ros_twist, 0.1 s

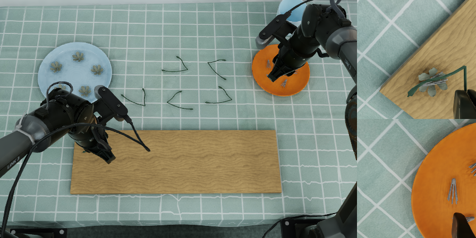R 397 -262 67, 10 9 -99, 69 -72 0, 14. L 226 165 65, 3 -4 -100, -77 -64 0, 1. Camera -2 10 847, 34 -3 -94, -3 -100 2

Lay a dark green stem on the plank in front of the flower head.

right_twist: {linear: {x: 0.000, y: 0.000, z: 0.000}, angular: {x: 0.00, y: 0.00, z: 0.00}}
right_gripper: {position: 0.015}
left_twist: {linear: {x: -0.092, y: 0.017, z: -0.073}, angular: {x: 0.00, y: 0.00, z: 0.00}}
left_gripper: {position: 0.000}
